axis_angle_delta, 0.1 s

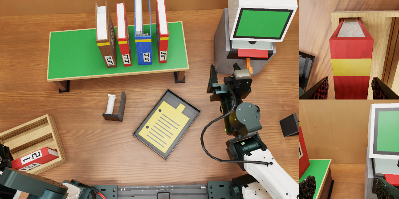R 344 -193 253, 100 5 -1, 5 -100 1, 66. L 95 466 130, 0 -1 -100, 93 37 0, 46. Camera 16 22 931, 34 1 -94, -3 -100 -2

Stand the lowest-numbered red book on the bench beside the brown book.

right position: 0.0 0.0 0.0; gripper: 6.6
left position: 0.0 0.0 0.0; gripper: 4.2
